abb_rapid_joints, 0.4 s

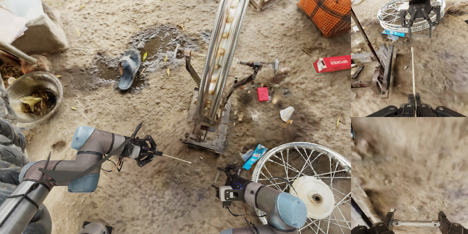R joints -74 -86 -151 -12 119 -51, 349 -201 78, 16 56 -81, -96 28 0, 70. L joints -80 -88 -130 -62 47 -63, 410 54 139, 0 -69 -72, -98 16 -15, 4. Camera 365 -77 851, 29 11 -95, 15 -99 -7
T_ROB_R: MoveAbsJ [-73.8,-86.1,-150.5,-12.5,119.4,-51.4], vmax, fine, tool0;
T_ROB_R: g_MoveTo 70.0;
T_ROB_L: MoveAbsJ [-80.0,-88.0,-129.9,-61.8,46.7,-62.8], vmax, fine, tool0;
T_ROB_L: g_MoveTo 4.1;

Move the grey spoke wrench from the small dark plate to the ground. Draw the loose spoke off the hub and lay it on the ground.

T_ROB_R: MoveAbsJ [-75.6,-97.8,-152.2,-2.7,121.4,-58.3], vmax, fine, tool0;
T_ROB_R: g_MoveTo 29.8;
T_ROB_L: MoveAbsJ [-85.4,-91.9,-142.3,-48.5,49.2,-70.3], vmax, fine, tool0;
T_ROB_L: g_MoveTo 0.2;
